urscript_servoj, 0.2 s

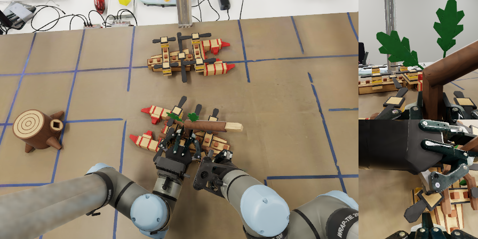R joints 113 -87 149 -186 -89 -47, 345 -72 88, 49 23 -84, 84 -39 39, 0. L joints -122 -114 -133 -112 -102 -179, 455 -5 111, 94 -34 1, -34 -94 0, 25. Camera 181 -18 786, 41 5 -91, -2 -100 -7
servoj([1.9739, -1.5124, 2.5992, -3.2418, -1.5535, -0.8149]) # right
rq_move(254) # right
servoj([-2.1284, -1.9922, -2.3297, -1.9539, -1.7769, -3.1310]) # left
rq_move(182) # left

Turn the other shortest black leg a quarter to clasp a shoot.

servoj([2.0545, -1.4975, 2.5872, -3.2435, -1.5990, -0.7476]) # right
rq_move(255) # right
rq_move(255) # left
